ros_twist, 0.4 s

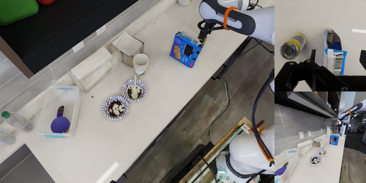R 535 -295 265, -5 -1 -100, -21 98 0, 74. Camera 210 430 1043, 35 -28 -89, -64 -77 -1

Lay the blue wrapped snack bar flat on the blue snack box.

twist: {linear: {x: -0.001, y: 0.000, z: 0.000}, angular: {x: 0.00, y: 0.00, z: 0.00}}
gripper: {position: 0.074}
